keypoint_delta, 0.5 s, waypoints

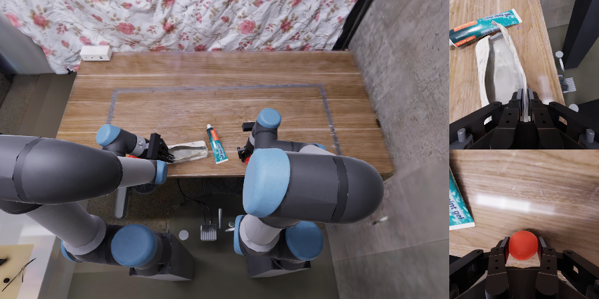R 116 987 480, -14 99 -3, 98 14 16, 38. L -212 969 469, 57 81 10, -9 18 -98, 7. Camera 1016, 1 88 47, 100 -1 0

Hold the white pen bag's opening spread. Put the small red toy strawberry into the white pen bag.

R500494502537505506463494494 L501499498500498507499500493
